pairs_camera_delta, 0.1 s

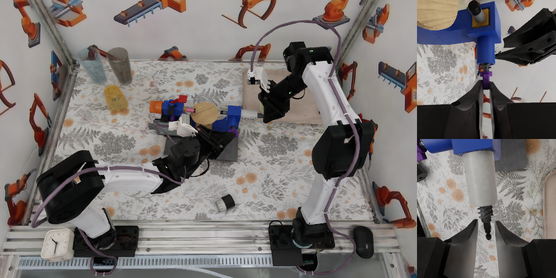R 182 -73 908, -59 43 68, 21 -74 64, 22. L 64 -11 871, 58 -63 53, 28 -45 -85, 8. Camera 954, 2 -49 -87

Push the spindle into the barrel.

R: position x=+0 y=+0 z=+0 rotation rx=+0.0 ry=+0.0 rz=+0.1 grip=-1 | L: position x=-1 y=+0 z=+2 rotation rx=+0.1 ry=-3.4 rz=+1.5 grip=-8
